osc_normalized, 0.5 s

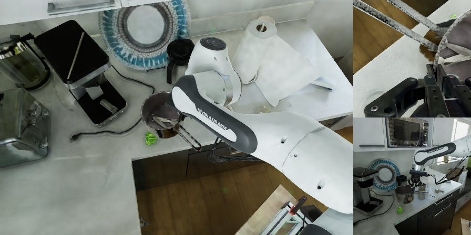R 590 -57 179, 7 24 -97, 90 41 16, 11. Camera 305 210 930, 35 -29 -89, -65 -76 -1

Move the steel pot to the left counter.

[0.001, 0.446, 0.002, 0.008, -0.034, 0.075, 1.00]
